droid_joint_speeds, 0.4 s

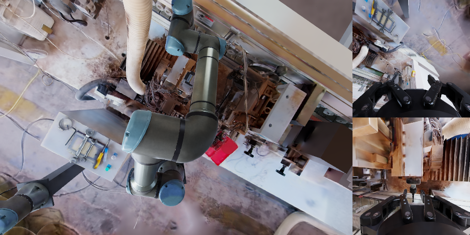R joints 69 -46 76 -117 -104 17, 690 -574 388, -14 -20 -97, 59 77 -25, 44. L joints 73 -126 113 -104 -82 -14, 373 445 784, 46 3 -89, -1 100 3, 87. Camera 397 -401 1280, -9 -6 -99, -14 -99 7

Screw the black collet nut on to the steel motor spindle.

done
